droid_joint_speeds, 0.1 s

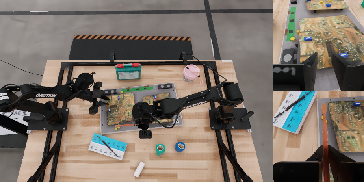R joints 7 108 76 -24 1 2, -50 13 100, -5 56 -83, 100 7 -1, 8. L joints 32 72 18 11 28 24, 86 174 65, -5 -79 -62, -100 7 0, 22. Camera -295 6 1027, 42 1 -91, 0 -100 -1

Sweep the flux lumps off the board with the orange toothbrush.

[0.48, -0.74, -1.01, 0.31, 0.25, 0.38, 1.00, -0.50, -0.61, -0.07, -0.61, 0.14, 0.16, 0.73]
